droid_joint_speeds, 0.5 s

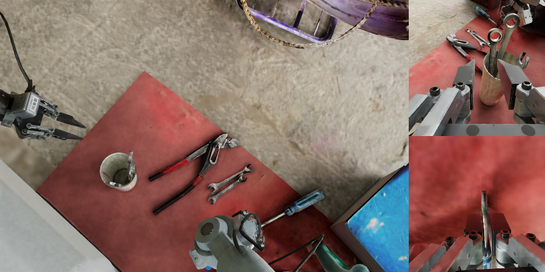R joints -21 46 -79 92 -64 -20 -50, 318 -237 12, 35 -13 -93, 35 94 0, 6. L joints 103 -19 -1 -106 -35 -27 15, 198 161 218, 42 -79 -45, -83 -53 15, 24. Camera 162 -209 1362, 17 15 -97, 66 -75 0

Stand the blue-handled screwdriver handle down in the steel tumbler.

[0.16, -0.28, 0.13, 0.36, 0.25, 0.15, -0.01, 1.00, 0.00, 0.00, 0.00, 0.00, 0.00, 0.00, 0.00, 0.77]
